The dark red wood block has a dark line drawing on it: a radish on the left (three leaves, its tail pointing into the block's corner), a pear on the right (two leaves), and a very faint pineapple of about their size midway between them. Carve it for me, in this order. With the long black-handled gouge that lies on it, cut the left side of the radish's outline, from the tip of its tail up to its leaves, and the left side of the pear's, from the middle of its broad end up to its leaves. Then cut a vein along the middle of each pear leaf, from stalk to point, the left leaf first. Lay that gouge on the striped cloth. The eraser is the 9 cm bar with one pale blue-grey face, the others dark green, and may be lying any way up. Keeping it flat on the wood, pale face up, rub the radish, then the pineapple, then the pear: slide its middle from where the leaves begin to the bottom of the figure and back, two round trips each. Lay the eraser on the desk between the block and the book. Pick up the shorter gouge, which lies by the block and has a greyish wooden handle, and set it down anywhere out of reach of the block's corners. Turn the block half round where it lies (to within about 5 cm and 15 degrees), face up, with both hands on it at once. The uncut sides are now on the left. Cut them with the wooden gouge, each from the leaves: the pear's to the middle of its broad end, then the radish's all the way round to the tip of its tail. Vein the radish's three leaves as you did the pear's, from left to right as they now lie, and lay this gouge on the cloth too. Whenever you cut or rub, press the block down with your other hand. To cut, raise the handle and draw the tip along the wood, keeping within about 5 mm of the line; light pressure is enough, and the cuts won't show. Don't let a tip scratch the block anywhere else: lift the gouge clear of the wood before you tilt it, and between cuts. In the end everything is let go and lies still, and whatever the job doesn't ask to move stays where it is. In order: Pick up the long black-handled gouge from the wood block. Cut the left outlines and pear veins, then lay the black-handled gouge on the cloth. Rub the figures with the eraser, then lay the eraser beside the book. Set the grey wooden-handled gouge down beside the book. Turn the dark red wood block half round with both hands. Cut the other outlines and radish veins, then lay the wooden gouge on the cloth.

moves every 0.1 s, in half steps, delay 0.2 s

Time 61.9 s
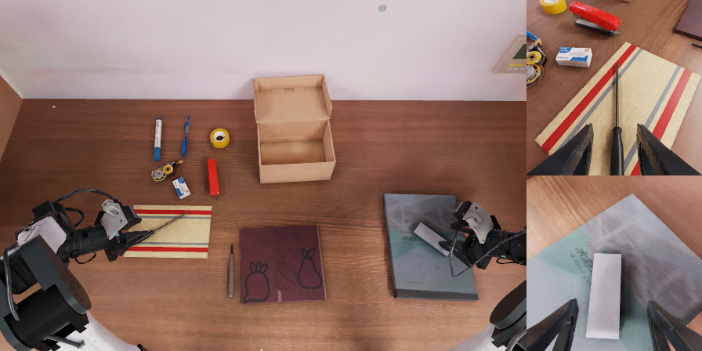C562 R606709320449574543565501576057 L426713328567560543553501415036

R484498497500496498500
R477500491497496495500
R480500490495498495500
R482500488495498495500
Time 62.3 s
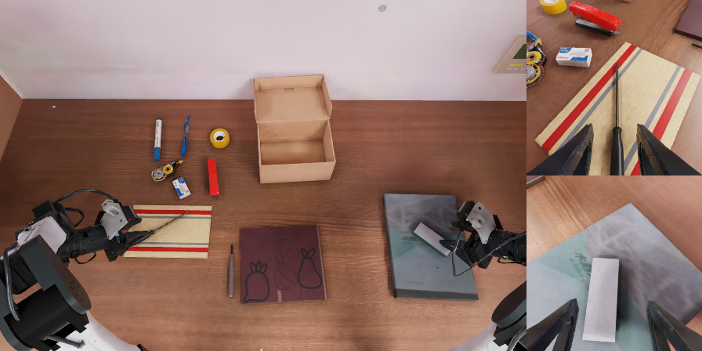C562 R606708321447571545564499577057 L426713328567560543553501415036

R485498491497498495500
R487498491
R487498491
R487498491
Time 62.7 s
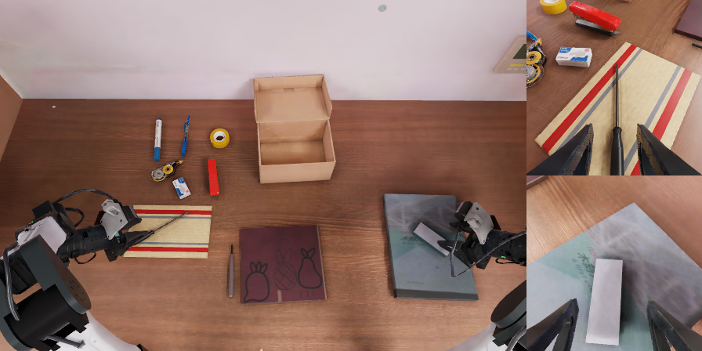C562 R605708321446572544563500577057 L426713328567560543553501415036

R487496491
R491496492
R497498495
R497502495
R497502495
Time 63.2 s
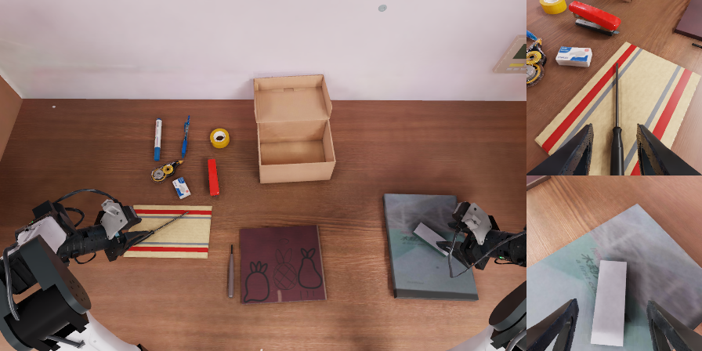C562 R604708320447573543563499578057 L426713328567560543553501415036

R497502495
R496500497
R496500497
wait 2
R491504504502504502500 L526498493500506500464
